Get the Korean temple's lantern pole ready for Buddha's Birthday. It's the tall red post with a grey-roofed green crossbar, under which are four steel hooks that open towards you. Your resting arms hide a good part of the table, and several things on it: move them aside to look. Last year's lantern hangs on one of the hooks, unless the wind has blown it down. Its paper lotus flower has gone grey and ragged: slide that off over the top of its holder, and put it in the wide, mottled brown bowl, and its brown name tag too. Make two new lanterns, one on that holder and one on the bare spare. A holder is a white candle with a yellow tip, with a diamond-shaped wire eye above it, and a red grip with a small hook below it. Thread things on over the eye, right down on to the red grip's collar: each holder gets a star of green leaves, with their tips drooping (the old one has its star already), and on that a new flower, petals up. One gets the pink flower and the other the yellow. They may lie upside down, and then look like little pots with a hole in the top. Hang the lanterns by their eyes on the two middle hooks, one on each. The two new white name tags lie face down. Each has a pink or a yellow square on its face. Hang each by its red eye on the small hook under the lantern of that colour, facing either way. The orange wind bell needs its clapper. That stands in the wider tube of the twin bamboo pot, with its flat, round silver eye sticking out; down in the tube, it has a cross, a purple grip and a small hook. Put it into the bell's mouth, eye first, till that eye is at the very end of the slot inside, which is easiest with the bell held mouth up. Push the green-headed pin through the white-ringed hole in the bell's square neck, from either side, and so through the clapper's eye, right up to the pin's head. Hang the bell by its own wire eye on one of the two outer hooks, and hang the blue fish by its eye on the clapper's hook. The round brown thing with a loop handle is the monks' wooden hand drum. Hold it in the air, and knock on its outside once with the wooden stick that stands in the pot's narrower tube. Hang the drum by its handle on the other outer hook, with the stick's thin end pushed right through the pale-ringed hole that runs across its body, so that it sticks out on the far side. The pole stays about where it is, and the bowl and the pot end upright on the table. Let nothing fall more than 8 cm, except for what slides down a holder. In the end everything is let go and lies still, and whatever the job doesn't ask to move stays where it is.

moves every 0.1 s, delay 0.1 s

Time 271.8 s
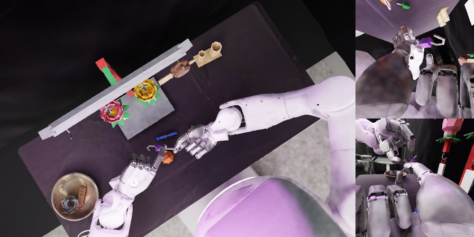C585 R496719238425447461513430570010e607674273 L482714235539565566518425563034e447667123

L501503503
L501503503500500501500
L500502503
L499502503
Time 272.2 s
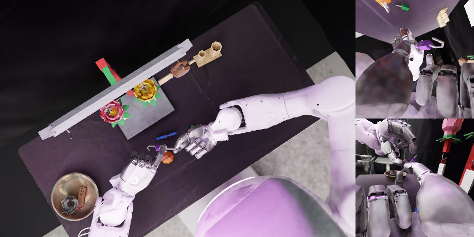C585 R496719238425447461513430570010e607674273 L482715237539565566519425563034e447668124

L500502503
L500502501
L500502501
L500502502
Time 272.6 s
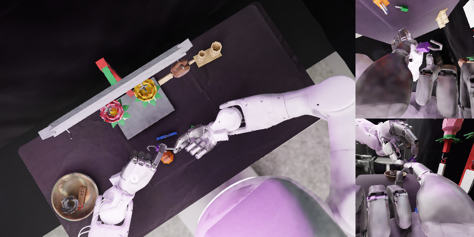C585 R496719238425447461513430570010e607674273 L482716238538565566519425563034e447669125

L500503503
L500503503
L500502502
L500502502
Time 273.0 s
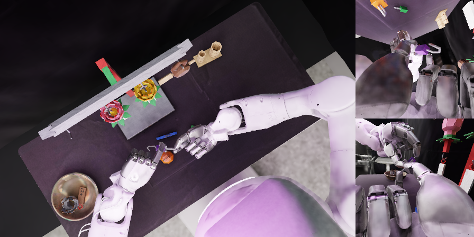C585 R496719238425447461513430570010e607674273 L482717239538565566519425563034e447670126

L501502502
L501501501501501500488
L500501500501501500488
hold
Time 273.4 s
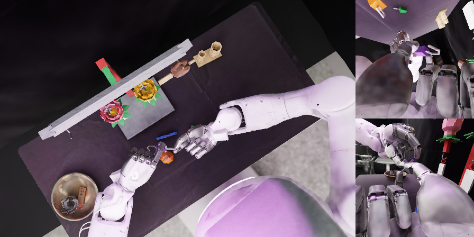C585 R496719238425447461513430570010e607674273 L482717240539564566519424563022e447670127

hold
hold
hold
L500500500500500500478
L500500500500500500478
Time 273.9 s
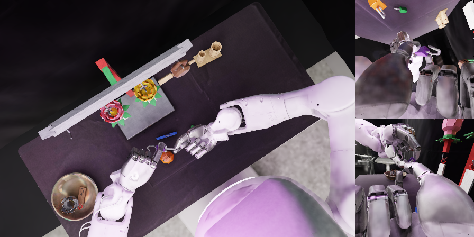C585 R496719238425447461513430570010e607674273 L482717240539564566519424562012e447670127

L500500500500500500490
L500500500500500500490
L500501500500500501490
hold
L499500500
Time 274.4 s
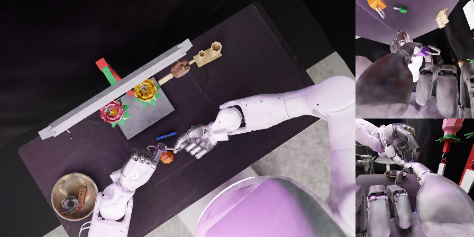C585 R496719238425447461513430570010e607674273 L482717240539564566520424562012e447670127

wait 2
R500500500500500500523
R500500500500500500523
R500500500500500500514
hold
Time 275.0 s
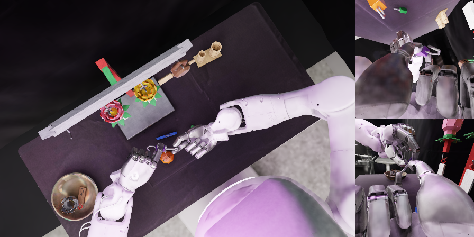C585 R496719238425447461513430570027e607674273 L482717240539564566520424562012e447670127

hold
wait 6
R505503502
R510506504
R511508504
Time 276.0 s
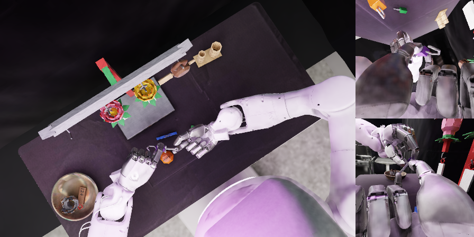C585 R498720239425447461514430570028e608674273 L482717240539564566520424562012e447670127

R509507504
R510507504501500499515
R511508504502499499515
R510507504502499499507e500494502
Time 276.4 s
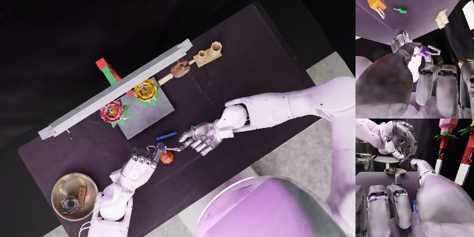C585 R503724241424448460513428569041e610673273 L482717240539564566520424562012e447670126

R505507501508496497500e495487504 L498498499497497492490
R500507499514493494500 L496496498495494485490
R499506499515493494500 L495496497494494483490
R498505498515493494500 L495496497494495483490
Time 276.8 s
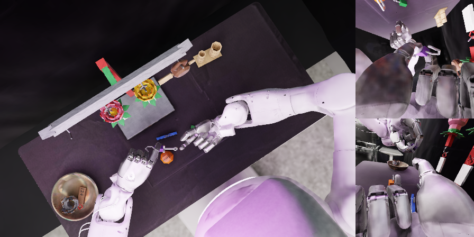C585 R503726241425461446503417556042e609668274 L481716239546561565501426568012e447670126

R498506497515493495500 L496497498494495484490
R498506497515494496500 L496497498494494484490
R498506498516494496500e486480504 L497497498494495483490
R498505498516494496500e484478503 L498498499494496483490
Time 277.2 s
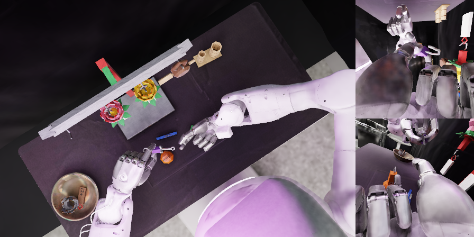C585 R503729240429481432492407535042e605662275 L479714238556553564477436573012e448671124

R497505498516494497500 L498498499494496483490
R497506498516494498500 L498498498494496483490
R498505498516494498500 L497498498495496483490
R498505498516494499500 L497498499495496483490
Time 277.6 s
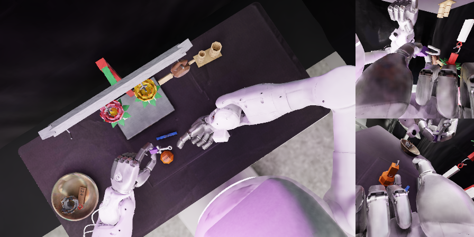C585 R502731239435502424486401510042e600655276 L478713237564543564457451576012e448671123

R497506498517494500500 L497498498495497482490
R498506497517494500500 L497497497495497482490
R498505497516494501500 L496497497495497483490
R498505498516494502500 L495496497496497483490
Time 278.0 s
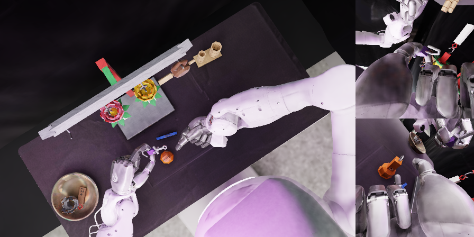C585 R500734238442521421487402483042e595650276 L477712236571529564443470576012e449672121

R498506498516494502500 L494496497497498482490
R497506498516494503500 L494496496497498481490
R497505498516493504500 L494495496498498481490
R498505498516493504500 L493494496499499482490e506508493
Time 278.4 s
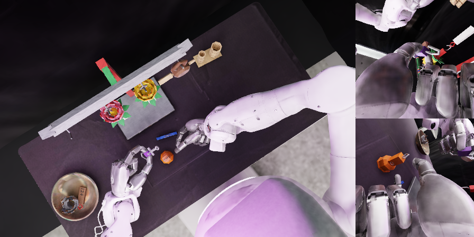C585 R499736237448538423495409459042e590647275 L475709235574510566435491575012e451674119

R498505498515494504500 L493495496500499482490e511517489
R498506498515494505500 L493496495500499481490
R498506498515493506500 L493497495501500482490
R498505497515493506500 L493497496503500482490
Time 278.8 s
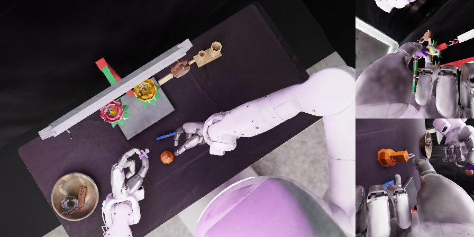C585 R498739237452551429507421439042e585645274 L472706233574489566434509575012e454680116

R498505497514493507500 L497499498502500489490
R498505498514493507500
R498506498514493507500
R498506497513492508500 Le509510495
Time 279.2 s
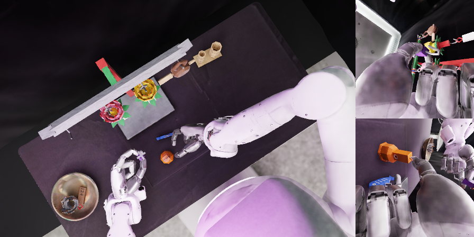C585 R497741236453561436522438425042e581645273 L471706233573481566435514575012e458685114

R498506497513492509500 Le512513494
R498505498512493508500
R499503499507496505500
R499503499506496505500
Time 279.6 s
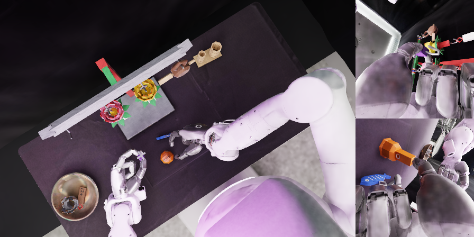C585 R497743235452565442536454419042e577647271 L471705233573481566435513575012e461689113

R499504499508494506500 Le509510496
R499503499507494506500 Le512512495
R499503499507495506500
R499504499507495506500
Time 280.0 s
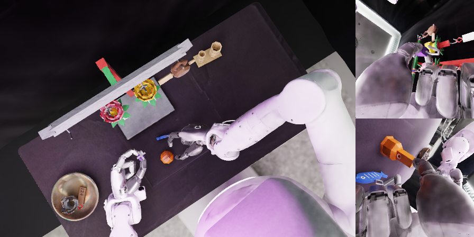C585 R496745235450567445546467418042e575649271 L471706233573481566435514575012e464691112

R499503498506495506500
R499502499505496504500 Le510510497
R499503499505496504500 Le512512496
R499503499505495506500e503511501
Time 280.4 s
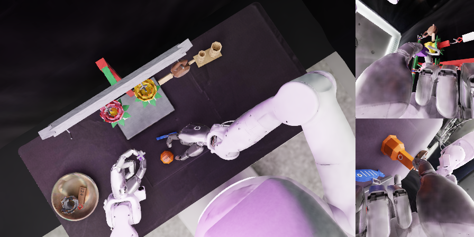C585 R496746234449568447554478419042e574652270 L471706233573481566435514575012e465693112

R499503498505495506500e504512502
R499503500505497505500
R499502499505496505500 Le510509498
R499503499505495506500 Le513511498
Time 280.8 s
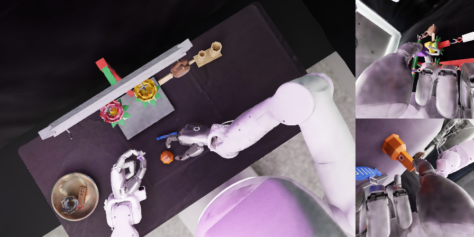C585 R495747234446567449562490422042e575657271 L471706233573481566435513575012e467695111

R499503499506494506500
R500503499505496505500
Re509509503
Le505504499
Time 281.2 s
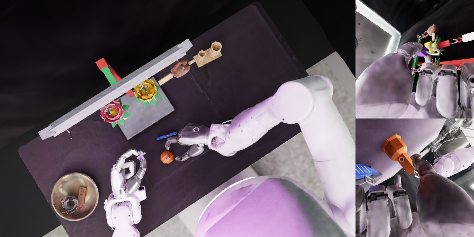C585 R495748234445566450566498425042e577660271 L471706233573481566435514575012e470697111

Le505504499
hold
hold
hold
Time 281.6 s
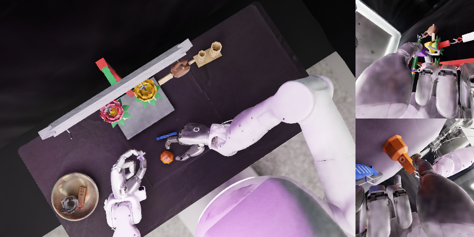C585 R495748234445566450566498425042e577660271 L471706233573481566435514575012e471698111

R497499497
R494498495
R494498494500499499500
R494499495
R495499496e505507501
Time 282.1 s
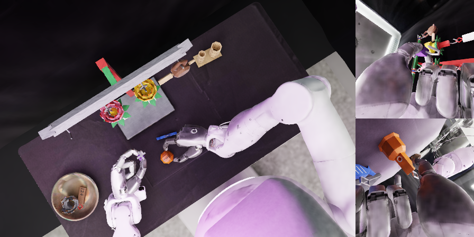C585 R492747232445567450566498425042e576661271 L471706233573481566435514575012e471698111

R497499497e509509502
R497501498
R497502496
R497502496
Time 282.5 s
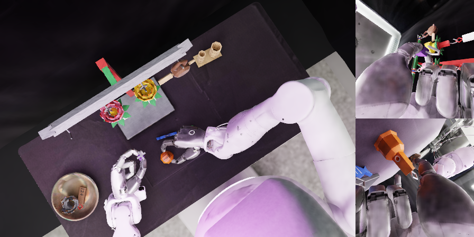C585 R491747230445567450566497425042e578663271 L471706233573481566435514575012e471698111

R497501497e507510501
R497501497e511512502
R498502499
R498502498
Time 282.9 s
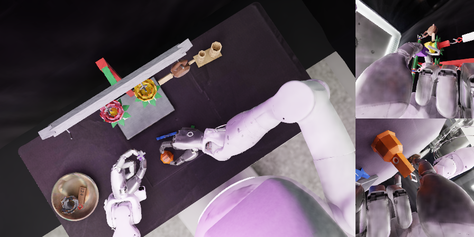C585 R489748229445567450566498425042e579666271 L471706233573481566435514575012e471698111

R499501498
R499501498e510510501
R498502498e512513501
R499503500
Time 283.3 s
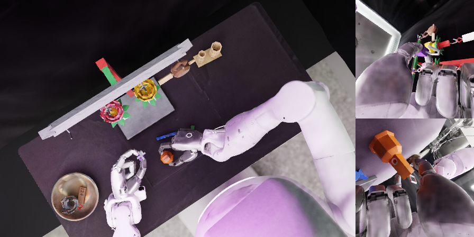C585 R489748228445567450566498425042e580669271 L471706233573481566435514575012e471698111

R499502498
R499503498
R498503498e509512499
R498502497e512514499
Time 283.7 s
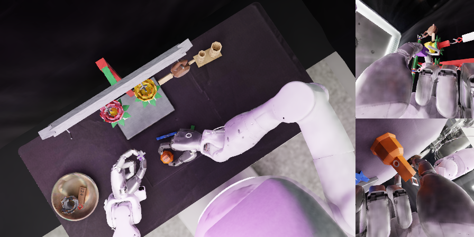C585 R488749228445567449566498425042e582671271 L471706233573481566435514575012e471698111

R499502499
R500501500500500500486
R500501500500499500486
R500500499500499500495
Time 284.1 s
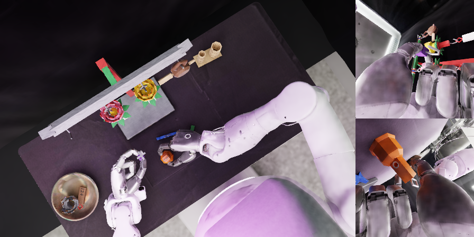C585 R488750228446567449566498425030e584674271 L471706233573481566435514575012e471698111

hold
hold
hold
R500500500500500500471
R500500500500500500471
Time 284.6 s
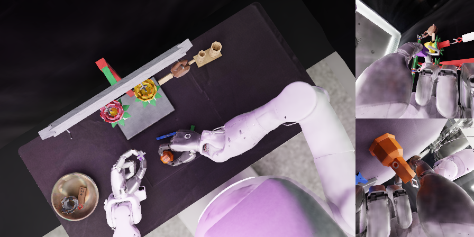C585 R488750227446567449567498425019e584674271 L471706233573481566435514575012e471698111

R500500500500500500484
R500500500500500500484
R500500500500500500484
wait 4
R500492500
R500483500
R500480501
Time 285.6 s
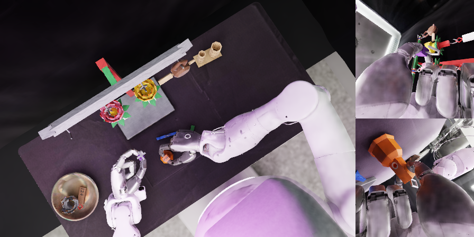C585 R488746227446567449567497425019e585672272 L471706233573481566435514575012e471698111

R500480500e514496504
R500489500e513503502
R501498501
hold
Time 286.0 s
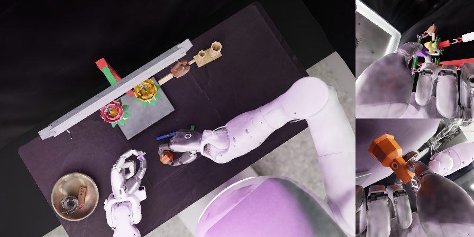C585 R488741227446567449566497425019e589670273 L471706233573481566435514575012e471698111

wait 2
R499492504498501501490e504497501
R498470515495505505490e514488505
R498442528491509509490e526477508
R500418537489511513490e538470508
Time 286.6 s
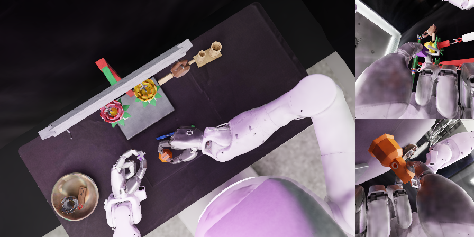C585 R487727234437558448561496421019e595665274 L471706233573481566435514575012e471698111

R505400538488512518490e545467504
R512392534488512520490e548468499
R519394526489510521490e548473494
R523406517491507520490e543479491
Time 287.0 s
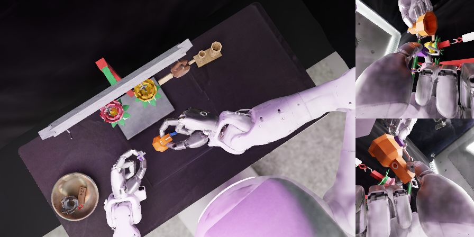C585 R493677248415523453548496412019e615652274 L471706233573481566435514575012e471698111

R522428510494505515490e534486491
R515458505497503509490e520493493
R505485502499501503490e507498498
R501498501
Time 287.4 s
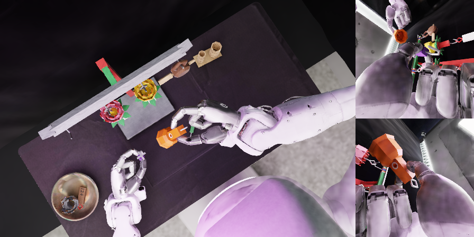C585 R498661250411512455545497411019e624648272 L471706233573481566435514575012e471698111

hold
hold
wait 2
R492503498500498498490e493500502
R475512493501493492490e477499507
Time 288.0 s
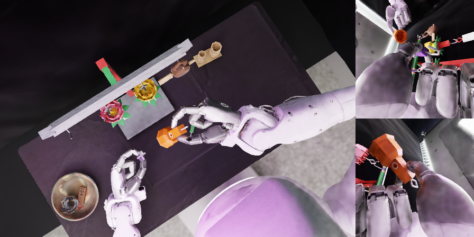C585 R497662250412513454546497411019e621648273 L471706233573481566435514575012e471698111

R459520487502487485490e461497509
R453522482502486482490e454497508
R459519481503488483490e456499505
R474512485502492489490e471500502
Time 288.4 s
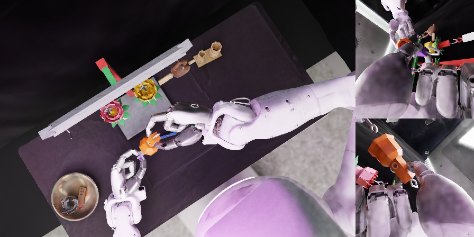C585 R479671243428535440560487421019e608647276 L471706233573481566435514575012e471698111

R491504494500497496490e489500500
hold
hold
hold
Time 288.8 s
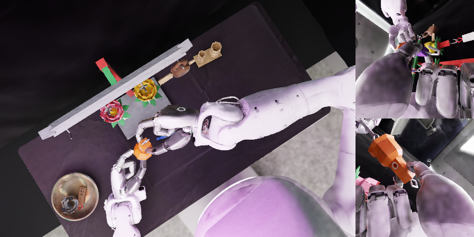C585 R476672242431538438562485423019e602647276 L471706233573481566435514575012e471698111

hold
R499501499
R498502498501500500490
R498503498
R498502499502501499490
R498502499
R499502498
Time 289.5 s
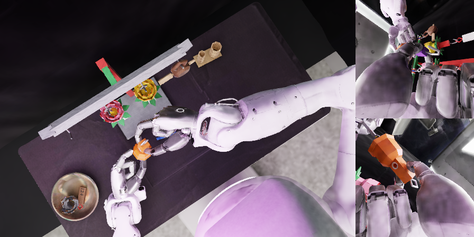C585 R475673241431539439561486422019e601646276 L471706233573481566435514575012e471698111

R500503499
R499503499
R499503499
R499503499
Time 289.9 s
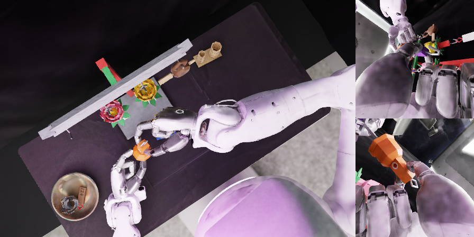C585 R475674241431540439561485422019e600647276 L471706233573481566435514575012e471698111

R499503499
R499503499
R500503499
R500503499
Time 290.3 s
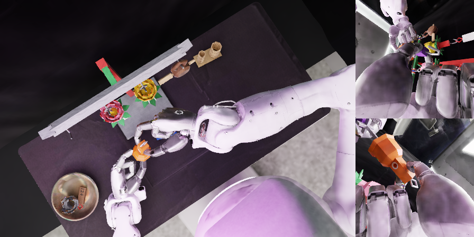C585 R475676240431540439561486422019e600647276 L471706233573481566435514575012e471698111

R499502499
R499502499
R500503499
R499503499
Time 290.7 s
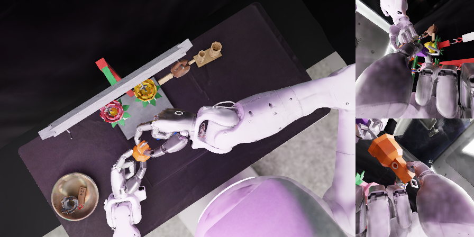C585 R475677240431540439561485422019e599648276 L471706233573481566435514575012e471698111

R499503499
R499503499
R499503499
R500503499
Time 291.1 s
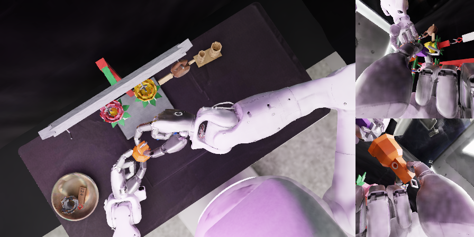C585 R474678239431540439561485422019e599648276 L471706233573481566435514575012e471698111

R500503499
R499503498
R499503498
R499503499
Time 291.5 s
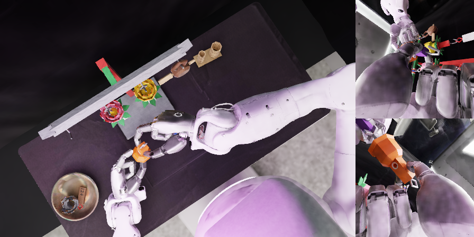C585 R474679239431540439561485422019e598649276 L471706233573481566435514575012e471698111

R499503499
R500503499
R500503499
R499503499
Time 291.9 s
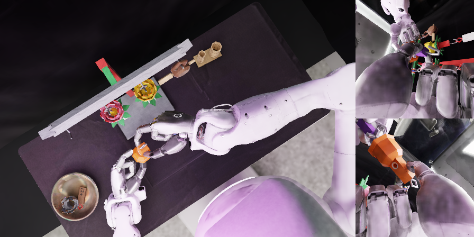C585 R474681239431540439561485422019e598650276 L471706233573481566435514575012e471698111

R499503499
R499503499
R499503499
R499503499
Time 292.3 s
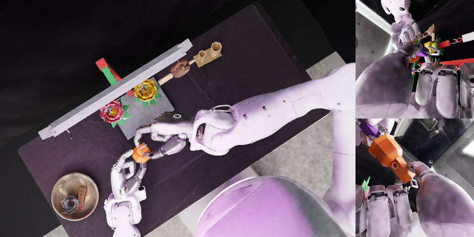C585 R474682238431540439561485422019e597650276 L471706233573481566435514575012e471698111

R500503499
R500503499
R499503499
R499503499
